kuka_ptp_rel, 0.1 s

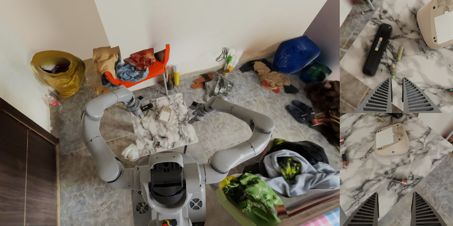R joints 45 -70 -113 -114 61 -47 22, 500 -204 106, 20 32 -93, 87 -49 2, 74. L joints -53 33 131 -80 -98 49 -9, 565 186 72, 12 -11 -99, -71 -71 0, 24. Camera -164 -7 1408, 48 -3 -87, -6 -100 -1

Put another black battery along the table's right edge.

R: PTP_REL {A1 -0.11, A2 0.21, A3 -0.01, A4 -0.55, A5 0.00, A6 -0.01, A7 -0.11}
R: GRIP(74.2)
L: PTP_REL {A1 0.06, A2 1.00, A3 -1.06, A4 -0.94, A5 0.14, A6 1.00, A7 0.59}
L: GRIP(26.1)
